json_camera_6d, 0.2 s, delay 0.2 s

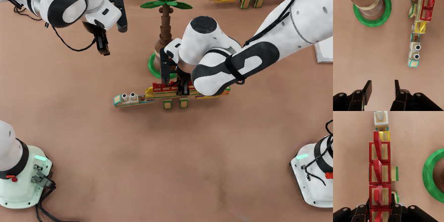R 47 -83 1060, -16 42 89, -7 -91 41, 32. L -206 -213 952, 2 40 92, 20 90 -40, 42. Camera 1048, -2 -40 -92
{"right": {"position": [0.047, -0.083, 1.060], "rotation": [-0.985, -0.007, -0.175, -0.067, -0.908, 0.414], "gripper": 0.032}, "left": {"position": [-0.206, -0.213, 0.952], "rotation": [0.980, -0.192, 0.059, 0.199, 0.897, -0.395], "gripper": 0.042}}

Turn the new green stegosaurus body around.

{"right": {"position": [0.050, -0.086, 1.065], "rotation": [-0.979, -0.007, -0.202, -0.075, -0.914, 0.398], "gripper": 0.000}, "left": {"position": [-0.206, -0.213, 0.952], "rotation": [0.980, -0.192, 0.058, 0.199, 0.897, -0.396], "gripper": 0.042}}
